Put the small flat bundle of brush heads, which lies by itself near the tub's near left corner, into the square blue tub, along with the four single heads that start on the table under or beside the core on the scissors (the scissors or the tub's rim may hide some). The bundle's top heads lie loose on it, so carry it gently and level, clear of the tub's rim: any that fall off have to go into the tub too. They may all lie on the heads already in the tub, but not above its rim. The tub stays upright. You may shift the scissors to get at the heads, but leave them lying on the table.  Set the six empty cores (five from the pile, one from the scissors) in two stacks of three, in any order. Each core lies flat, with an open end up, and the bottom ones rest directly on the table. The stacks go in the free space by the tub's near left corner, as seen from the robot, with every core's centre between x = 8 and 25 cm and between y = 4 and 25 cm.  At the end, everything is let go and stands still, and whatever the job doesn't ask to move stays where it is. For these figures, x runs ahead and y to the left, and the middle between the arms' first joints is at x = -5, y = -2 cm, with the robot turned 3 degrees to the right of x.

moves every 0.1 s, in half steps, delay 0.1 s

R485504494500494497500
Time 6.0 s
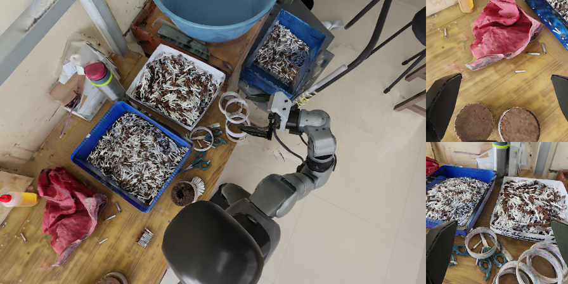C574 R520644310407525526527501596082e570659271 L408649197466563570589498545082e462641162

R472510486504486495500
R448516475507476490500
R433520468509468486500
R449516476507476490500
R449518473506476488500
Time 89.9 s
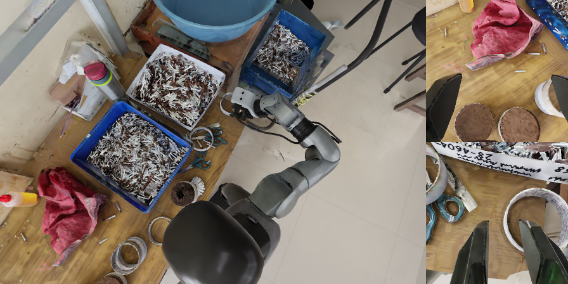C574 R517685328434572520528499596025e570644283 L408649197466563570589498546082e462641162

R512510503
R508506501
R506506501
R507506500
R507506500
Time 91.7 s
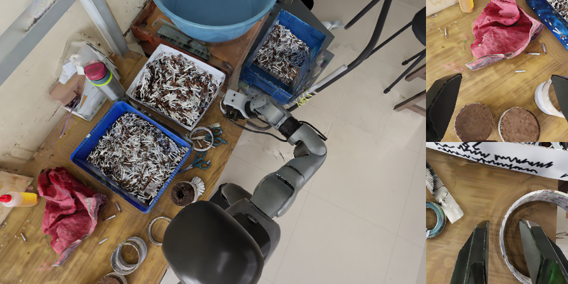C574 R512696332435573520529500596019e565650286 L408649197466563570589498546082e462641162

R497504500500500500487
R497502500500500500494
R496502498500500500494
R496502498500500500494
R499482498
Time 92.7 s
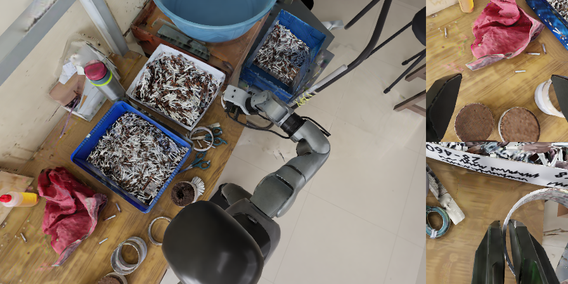C574 R513688332437575521530498595006e565646287 L408649197466563570589498546082e462641162

R495488496
R496492498
R496492498
R496492498
R497494500
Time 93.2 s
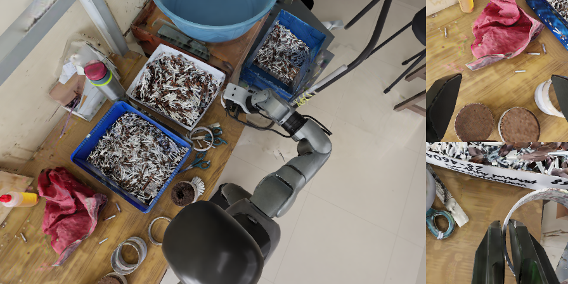C574 R512686332436574521530499595006e566645288 L408649197466563570589498546082e462641162

R497496500
hold
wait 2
R495478494501496502494
R487458487
R470458465500486503494
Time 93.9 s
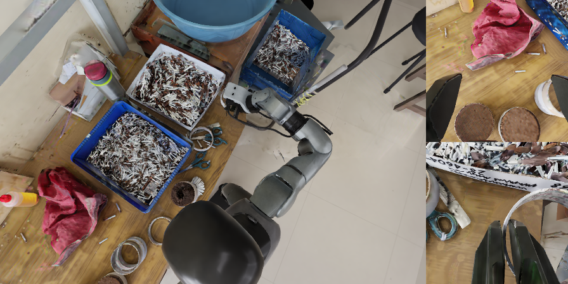C574 R511684331435574520529499596006e566644288 L408649197466563570589498546082e462641162

R454470447498480504494
R452482441499476506494
R450486438501476504494
R449488436501474504494
R445490431499474506494
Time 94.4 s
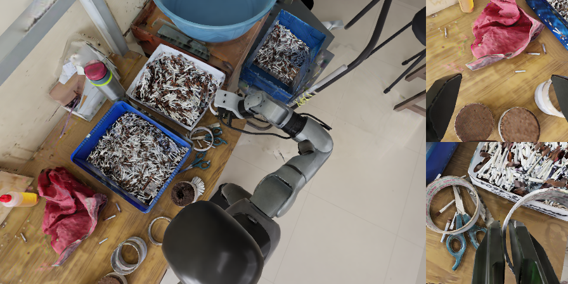C574 R501677320430571508512500599006e565642289 L408649197466563570589498546082e462641162

R462498451497482502494
R464498450497482502494
R459498443498478501494
R449494431498474504494
R465500448498482501494
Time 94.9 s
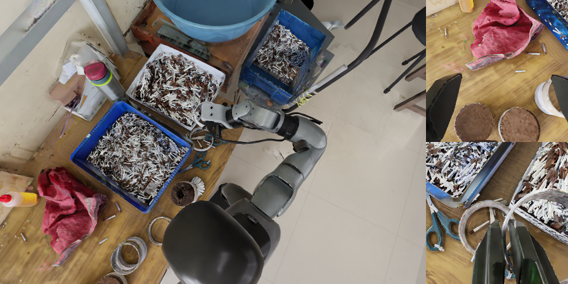C574 R492675309427568498497500600006e562643292 L408649197466563570589498546082e462641162

R469504446497482500494
R465504438497478500494
R456500426497472502494
R473506445497480500494
R475508441496480498494
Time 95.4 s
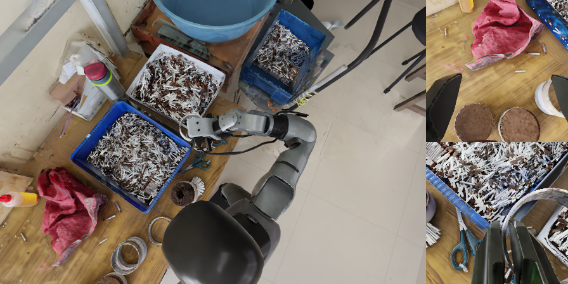C574 R483673297427566486480499598006e556644295 L408649197466563570589498546082e462641162

R473506435499476498494
R464504420497470500494
R481510442498480497494
R484512439496478495494
R483512432499476496494
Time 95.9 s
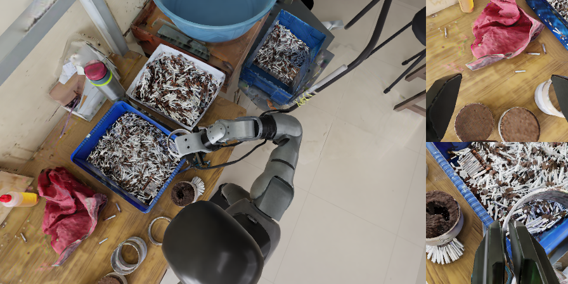C574 R476672285429566474464498593006e547646299 L408649197466563570589498546082e462641162

R476508420500470497494
R483514415501468494494
R487514414502466493494
R491514416502468493494
R497516417503468490494
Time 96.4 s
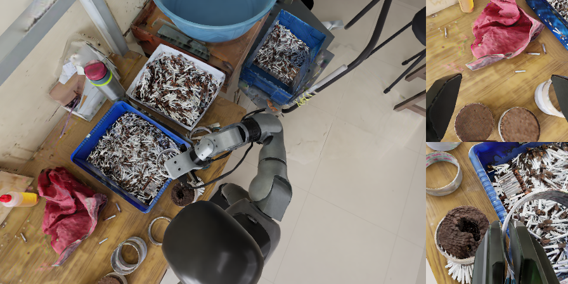C574 R471672267438567459442497582006e533648301 L408649197466563570589498546082e462641162

R500518414503468490494
R501518419504470492494
R502518420505470491494e434486493
R501518419505468491494e430478488
R502518420503468490494
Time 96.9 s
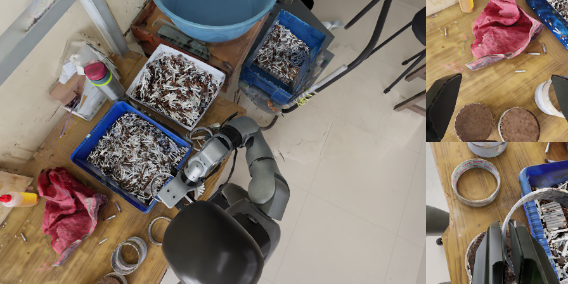C574 R470674253449570450427496568006e520649299 L408649197466563570589498546082e462641162

R503518415503468490494
R500516417507468492494
R500514424507470492494e430480465
R499526430507474492494e442482464
R497532427505474494494
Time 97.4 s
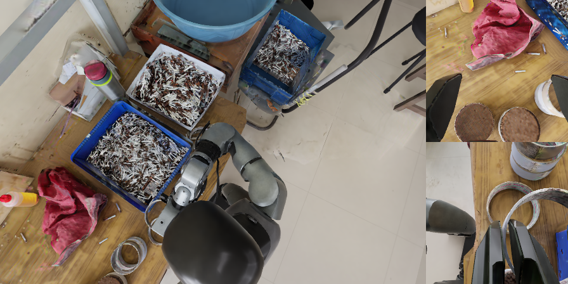C574 R469676236466574441413498549006e505647293 L408649197466563570589498546082e462641162

R495532428505476496494
R488546454506486501494
R485562471504494502494
R488558484
R493546490
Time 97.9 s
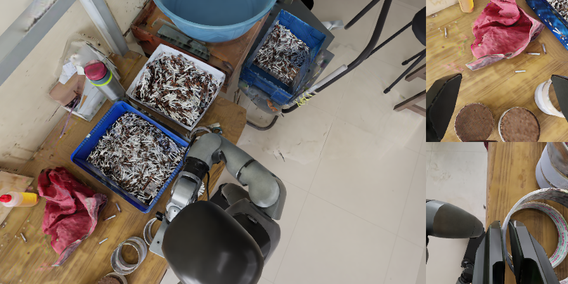C574 R468686224475575439408502539006e498649286 L408649197466563570589498546082e462641162

R498528494
R498520494
R498510494
R498508494
R498504494501496502516
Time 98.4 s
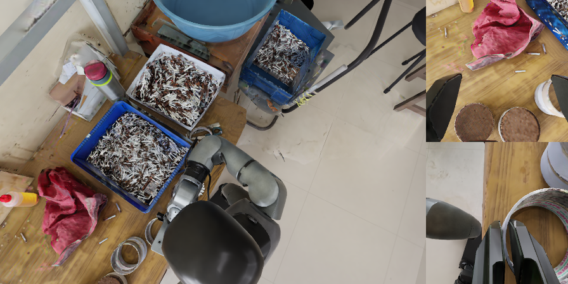C574 R468690224475575439408501539006e499651286 L408649197466563570589498546082e462641162

R499502496501498502516
R501500494501496502513
R500500493
R501500494
hold
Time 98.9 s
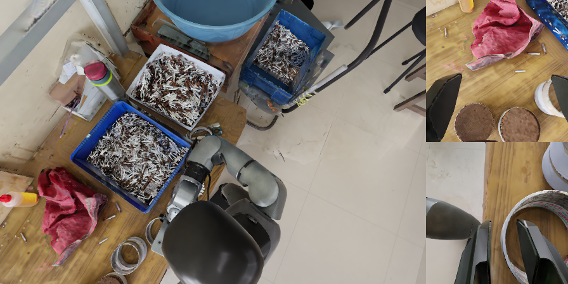C574 R468691224476575439408501538021e499651286 L408649197466563570589498546082e462641162

hold
R500482503
R502464506
R506442508
R510434510
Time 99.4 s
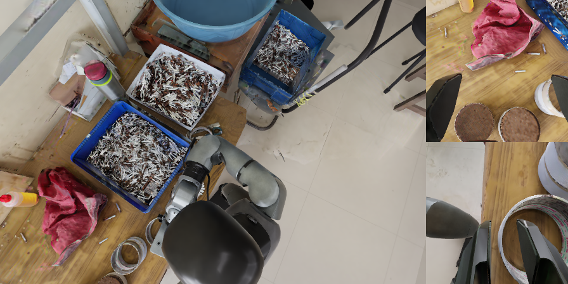C574 R467687224475576440407499537021e498649286 L408649197466563570589498546082e462641162

R508454507
R507476502
R504494502
R503496500
hold
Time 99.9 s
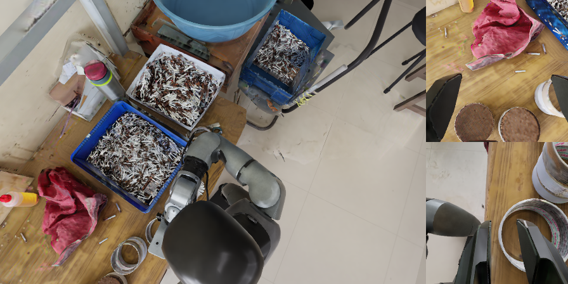C574 R468680225476576439407500537021e497646287 L408649197466563570589498546082e462641162

hold
hold
hold
hold
R507490520500502500500
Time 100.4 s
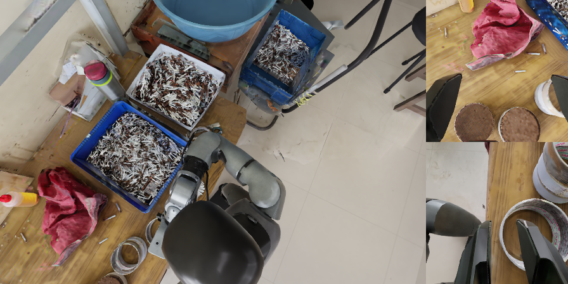C574 R468680225476576439407500537021e498645287 L408649197466563570589498546082e462641162

R514480537500504503500
R511476557496518505500
R506478561492528506500
R496484564489538509500
R489486561489540511500
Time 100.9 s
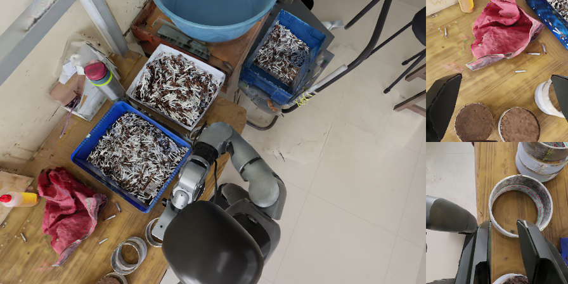C574 R469677236465574442413498549021e505645294 L408649197466563570589498546082e462641162

R484488558490542513500
R481488557490542513500
R481490557490544513500
R481490560490544513500
R481490560488544514500
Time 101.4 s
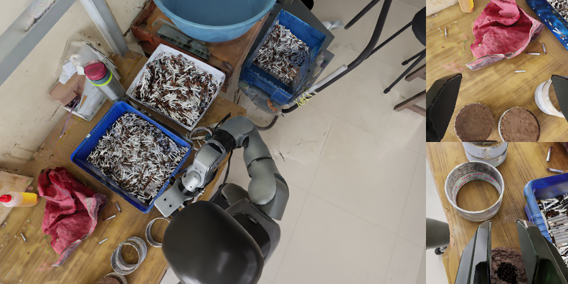C574 R466675251440565454437495577021e520649299 L408649197466563570589498546082e462641162

R480490563488544514500
R480490563490546513505
R480488566491546514505
R499494571492546509500
R517500578494544505500
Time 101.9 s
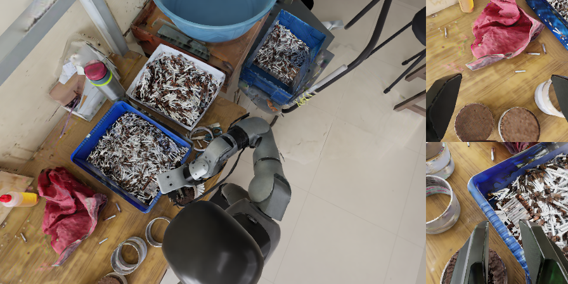C574 R464674263423558472463497593026e531651300 L408649197466563570589498546082e462641162

R517500558497532502500
R527500548497522500500
R542506548496520495500
R556512560498522491500
R538504539498516497500
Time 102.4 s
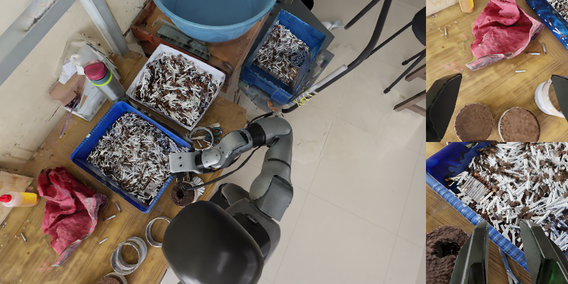C574 R471676277420559490487498599026e544649299 L408649197466563570589498546082e462641162

R538502536500512497500
R546508540501514494500
R560514555503516490500
R537504542502512496500
R532504538504508499500
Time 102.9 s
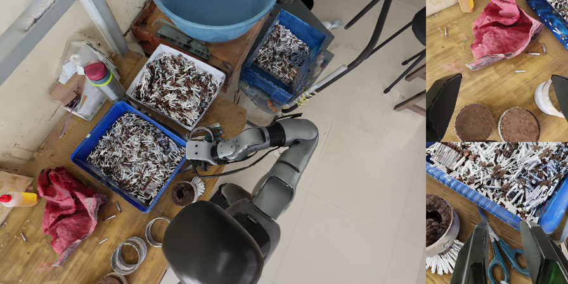C574 R484679287424565499499501600026e558642294 L408649197466563570589498546082e462641162

R531510537503506500500
R536520540505506496500
R525512536507504500500
R522512529504504499500
R517510519
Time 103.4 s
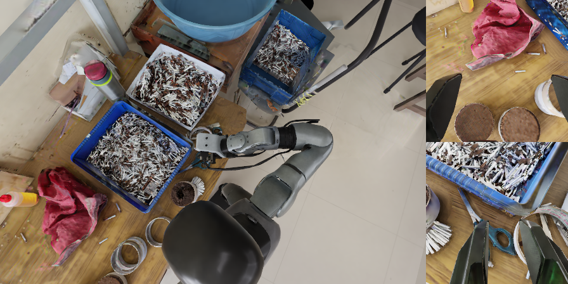C574 R490682292425566502502500600026e565640290 L408649197466563570589498546082e462641162

R515510516
R514512512
R515516513
R514514512
R513514510
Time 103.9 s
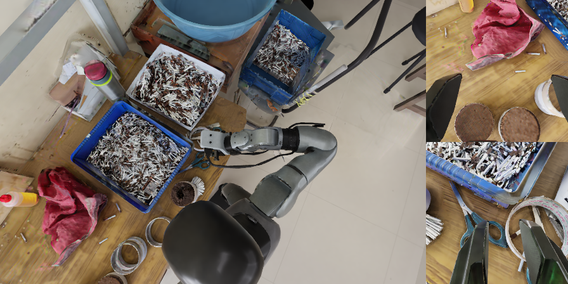C574 R492683295424565502503500600026e567641287 L408649197466563570589498546082e462641162

R514514509
R514516509
R513514507
R509510505
R508508501
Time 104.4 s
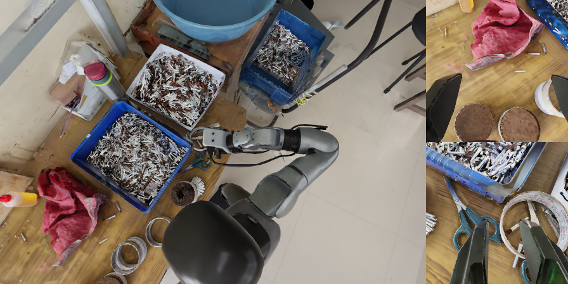C574 R493684296424565503503499600026e568641286 L408649197466563570589498546082e462641162

R508508501
R507508500
R507508500
R504508499
R504506499
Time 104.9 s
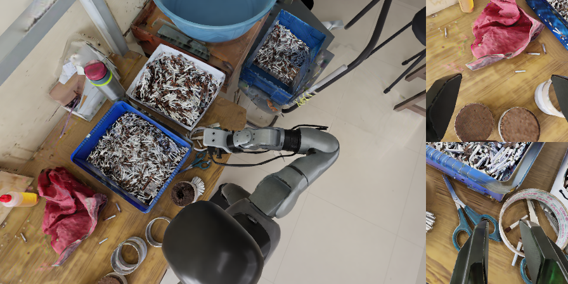C574 R493684296425566503503499600026e568641286 L408649197466563570589498546082e462641162

R503504498
hold
hold
hold
R488510501
R477522503
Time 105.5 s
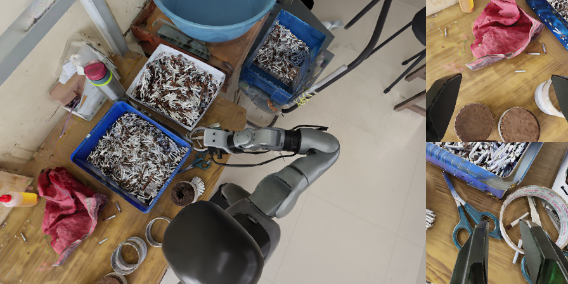C574 R493685296425566502503500600026e567642287 L408649197466563570589498546082e462641162

R468542504
R468556502
R477558500498502494500
R489554499500502493500
R499534498501500494474
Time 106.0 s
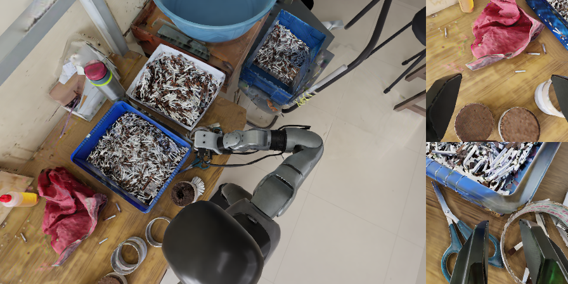C574 R486692296424565503504500600026e562649289 L408649197466563570589498546082e462641162

R500516500502500496474
R498502501502500499487
R500502500499500498493
R502502499499500498493
R502502499499498498493
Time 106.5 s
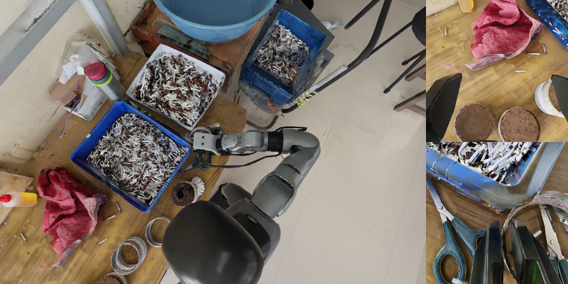C574 R486695297425566503504499600007e561650289 L408649197466563570589498546082e462641162

R511484511
R521466524
R519436525
R507412520500500507493
R498432507500500507493
R494460502
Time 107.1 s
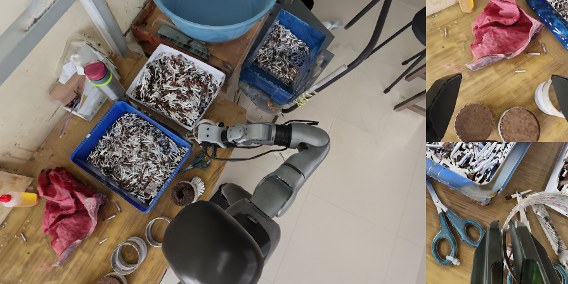C574 R490687301427568504504499600007e564643290 L408649197466563570589498546082e462641162

R493484500
R496492501
R497494500
R497494500
R497494500
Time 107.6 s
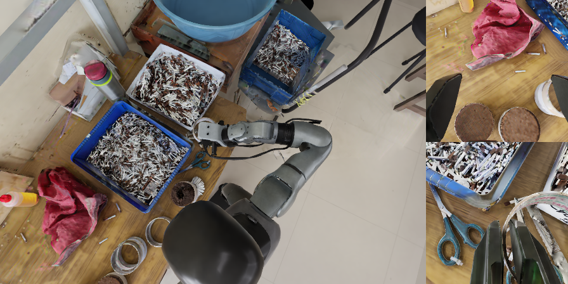C574 R490684301426567503504499600007e564641290 L408649197466563570589498546082e462641162

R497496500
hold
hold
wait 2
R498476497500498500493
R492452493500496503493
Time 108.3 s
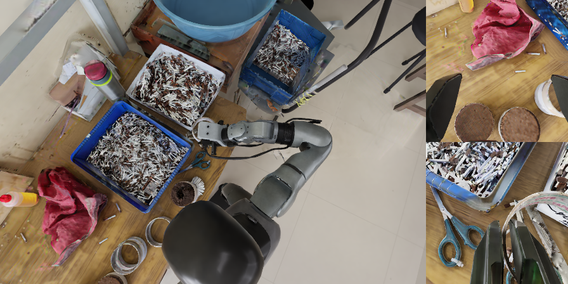C574 R489683301425566503504499600007e564640291 L408649197466563570589498546082e462641162

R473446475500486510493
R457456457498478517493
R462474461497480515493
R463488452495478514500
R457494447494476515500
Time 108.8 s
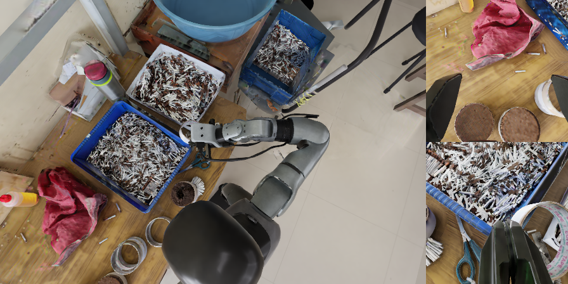C574 R482673295419559494492499600000e561639293 L408649197466563570589498546082e462641162

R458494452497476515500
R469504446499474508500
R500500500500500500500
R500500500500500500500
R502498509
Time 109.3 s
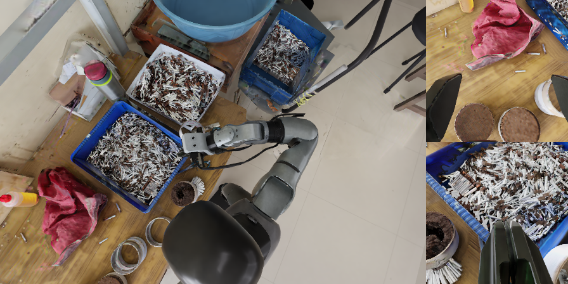C574 R476672287417552482479499598000e557643295 L408649197466563570589498546082e462641162

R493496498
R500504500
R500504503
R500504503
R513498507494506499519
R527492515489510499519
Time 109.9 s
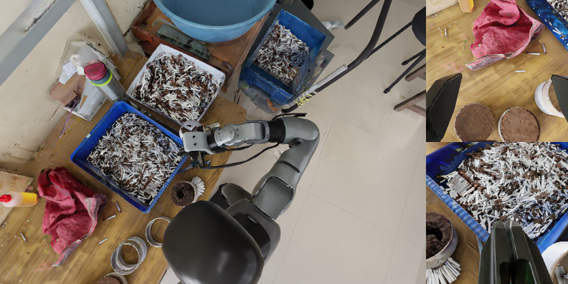C574 R476671288416552483479500598002e558642294 L408649197466563570589498546082e462641162

R541482527481516502514
R540474532480516503500
R531474534484514505500
R522478531486512505505
R520490530487512503505
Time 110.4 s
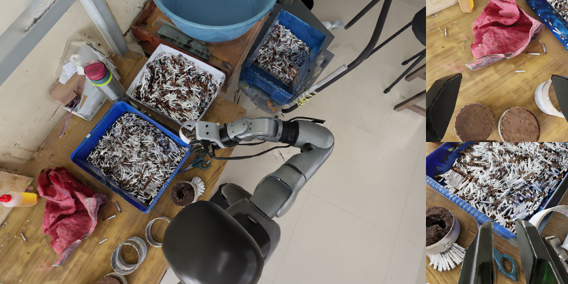C574 R484670293415551485490513599019e565640289 L408649197466563570589498546082e462641162

R521496527487512500500
R517498522487510500500
R515500516490508500500
R509500511493506500500
R507502510494504499505
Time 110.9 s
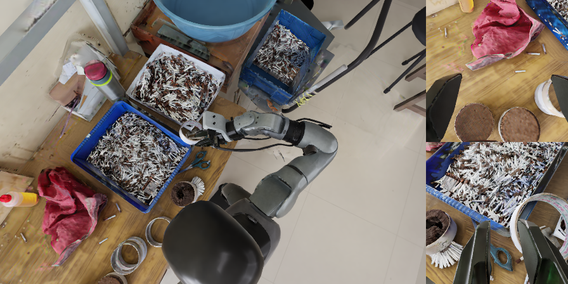C574 R488669297414549487497521598023e567641287 L408649197466563570589498546082e462641162

R507502510494504499505
R509502511493504500500
R510504513493506500500
R510504513493506500500
R507504510496504498500
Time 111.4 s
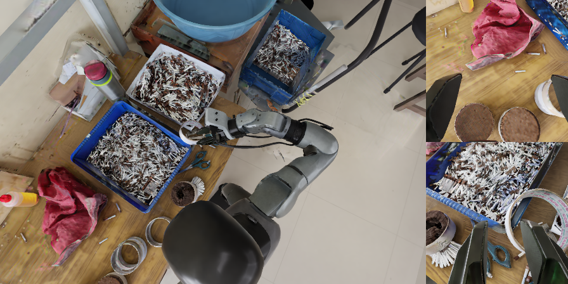C574 R489670299413548487499525597027e568641287 L408649197466563570589498546082e462641162

R505502506
R502502503
hold
hold
R489512499497500500500
R476522498494500499500
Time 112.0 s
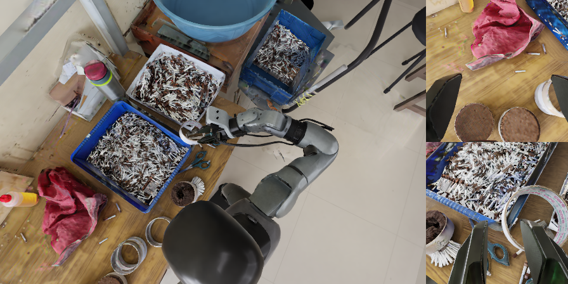C574 R489670300414549488500525597027e567641287 L408649197466563570589498546082e462641162

R459542496492500499500
R455556494489500496500
R471550495491500495500
R484548492495500494500
R487540493
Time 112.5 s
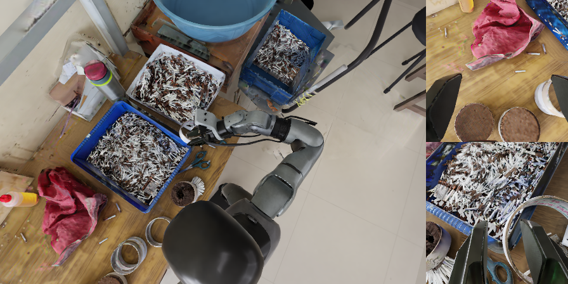C574 R481676299414548484499531595027e561646291 L408649197466563570589498546082e462641162

R485524494502500499472
R493514498502500499472
R500506500502500499485
R500504500502500499493
R500504500502500499493
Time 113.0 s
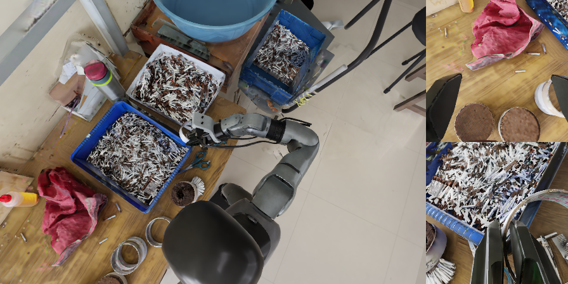C574 R480680298414548484500531595007e560648292 L408649197466563570589498546082e462641162

R500504500502500499493
R501488502
R504472502
R505454504
R501436502
R500454500
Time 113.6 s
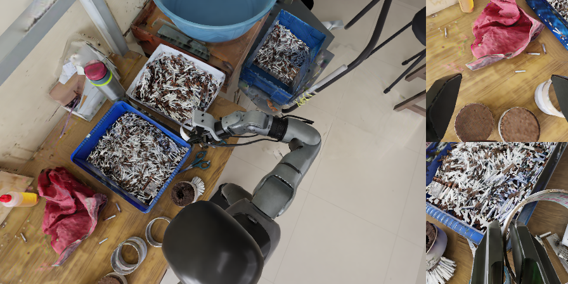C574 R481675300415550485500529596007e560645292 L408649197466563570589498546082e462641162

R499474498
R499488496
R499492498
R499492498
R499494498
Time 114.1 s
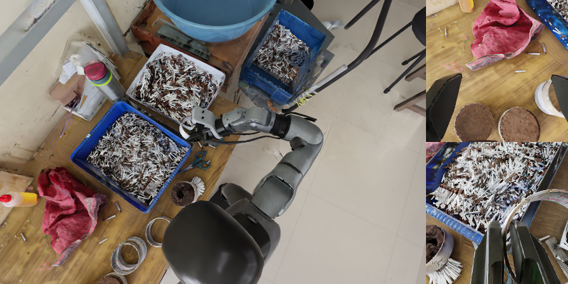C574 R481672299414549485500530596007e560643293 L408649197466563570589498546082e462641162

R499494498
R499496498
hold
hold
hold
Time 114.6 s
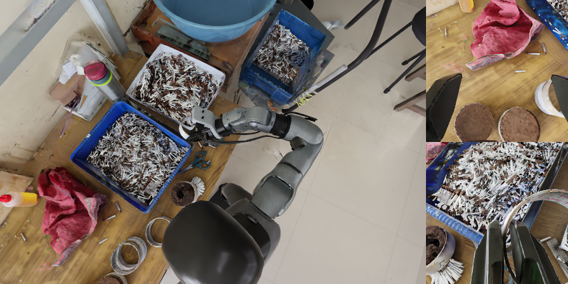C574 R480672299414549485500530595007e560643293 L408649197466563570589498546082e462641162

hold
R494500489506494501493
R487498477511490501493
R480498457520480503493
R476500445525472503493
R474502434528466504493
R475506428528464504493
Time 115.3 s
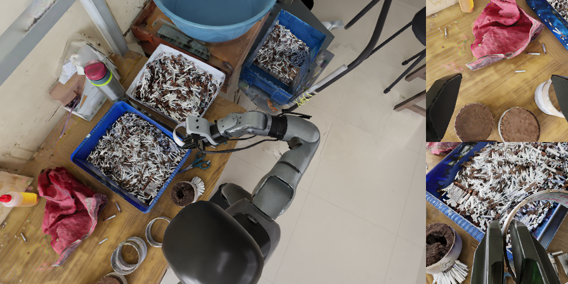C574 R477670292415549479487519597007e557643295 L408649197466563570589498546082e462641162

R479510423526462501493
R482512421526460498493
R488516419524458495493
R491520416520458493493
R497522417517458489493
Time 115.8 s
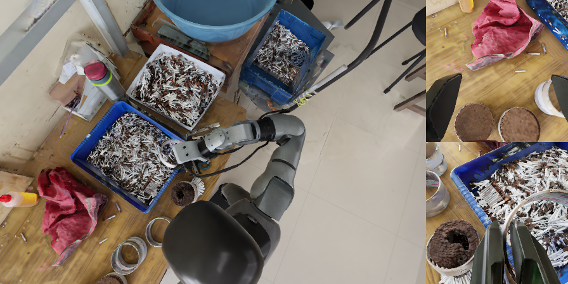C574 R471669275423552463457500590007e548645299 L408649197466563570589498546082e462641162

R498522416516458488493
R502524418515456486493
R504524416513456485493
R506524420513456485493
R506524420513458485493
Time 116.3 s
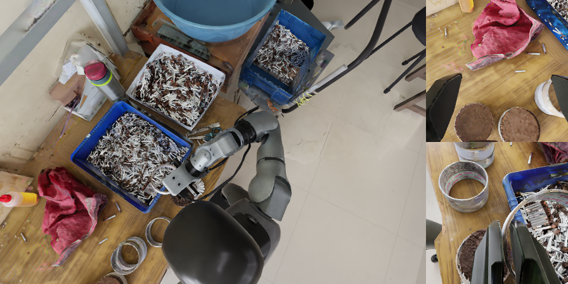C574 R470670257441560446429495571007e531646301 L408649197466563570589498546082e462641162

R505524421513458485494
R503522422513458485494
R502522423515458486494
R498522426515458486494
R497522427516460488494
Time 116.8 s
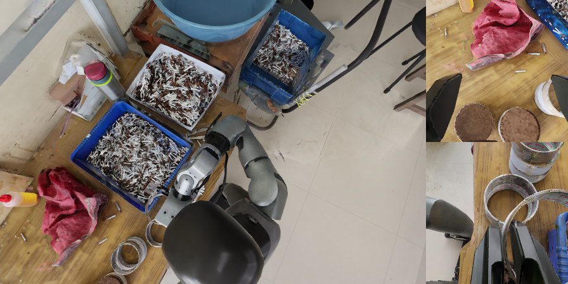C574 R470672238468569435409497542007e511645297 L408649197466563570589498546082e462641162

R495524428516460488494
R490542445512474493494
R482558461508488497494
R485558481
R490548490
